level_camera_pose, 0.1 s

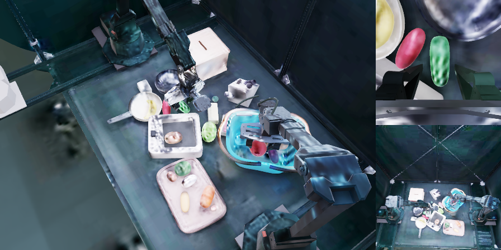R 235 906 462, 1 100 7, -99 0 14, 50. L -21 934 648, -8 99 -6, 76 10 64, 55. Camera 957, 0 86 52, 100 0 0
R559726366501600507401500514050 L495734412492599494576510564055

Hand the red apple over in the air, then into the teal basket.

R559729366502600507401500515008 L494734412
